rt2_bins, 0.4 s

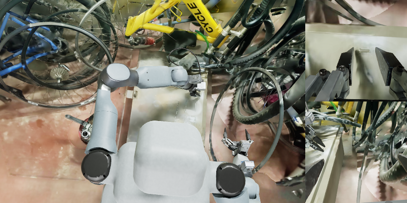R 252 -370 419, 95 0 -31, 0 -100 1, 101. L 486 -217 273, 7 -53 -84, -100 -3 -6, 30. Camera -25 38 1526, 33 2 -94, 8 -100 1

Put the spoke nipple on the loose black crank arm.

0 128 128 128 128 128 128 0 128 127 127 128 128 128 179
